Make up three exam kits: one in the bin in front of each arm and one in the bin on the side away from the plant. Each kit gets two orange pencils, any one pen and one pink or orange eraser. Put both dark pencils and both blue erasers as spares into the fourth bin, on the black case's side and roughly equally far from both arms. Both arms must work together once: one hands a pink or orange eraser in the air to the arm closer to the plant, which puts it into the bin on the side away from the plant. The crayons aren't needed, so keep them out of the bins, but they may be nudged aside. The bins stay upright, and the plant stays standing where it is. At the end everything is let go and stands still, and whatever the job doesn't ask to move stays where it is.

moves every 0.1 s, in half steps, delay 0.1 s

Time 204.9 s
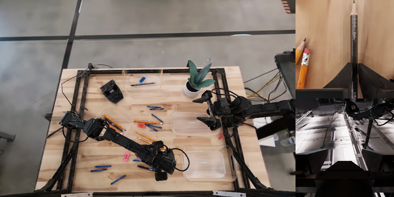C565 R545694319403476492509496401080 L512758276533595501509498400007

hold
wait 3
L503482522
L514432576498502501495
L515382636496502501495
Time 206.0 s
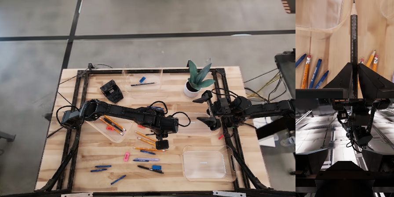C565 R545694319403476492509496401080 L513729309533594498507495400007

L496494505
hold
hold
hold
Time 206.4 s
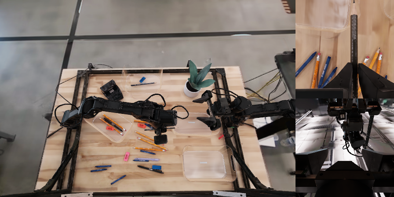C565 R545694319403476492509496401080 L512727312533594497507495400007

hold
L500502532503498500495
L492506615513494501495
L472512715525488504495
L440516774534484510495
L406520775533484516495
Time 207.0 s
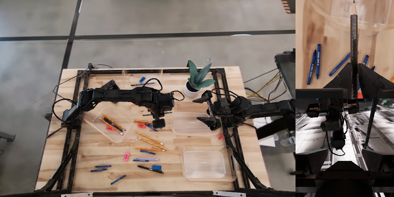C565 R545694319403476492509496401080 L507728340530595509512505401007

L394518725527488518495
L418512640518492515495
L463504555507496507495
L494500509
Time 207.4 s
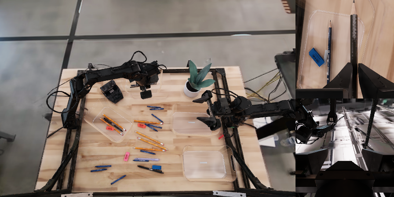C565 R545694319403476492509496401080 L490730379519595525518522404007

hold
hold
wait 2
L504530524492496499495
L507598583473488492495
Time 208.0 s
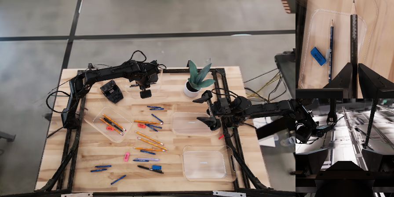C565 R545694319403476492509496401080 L490731380519595525518522404007

L499652628461480486495
L490634612465482485495
L492566552484492491495
L501510509
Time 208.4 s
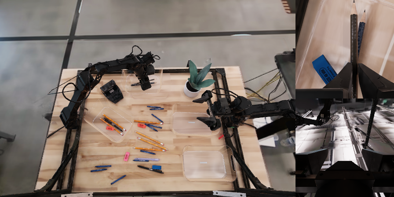C565 R545694319403476492509496401080 L488755398524597507531499405007

L503496498
hold
hold
hold
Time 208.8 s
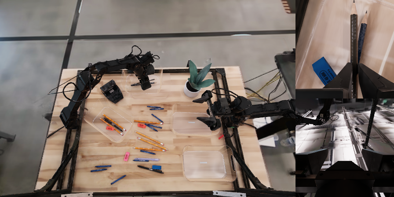C565 R545694319403476492509496401080 L488756398526596507530498405007

hold
hold
R500500500500500500462 L500498500498500501527
R500500500500500500462 L500496500500500500527
R500500500500500500474 L500496500500500500521
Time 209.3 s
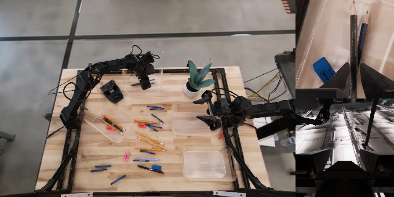C565 R545694319403476492509496401058 L488755398525597506530498405020

R500500500500500500493
hold
hold
hold
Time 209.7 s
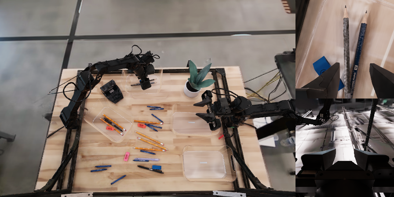C565 R545694319403476492509496401042 L488755398525597506530498405032

L511478480504508499500
L536420429514532495500
L552358364523558491500
L547324326529574489500
L523338330526570489500
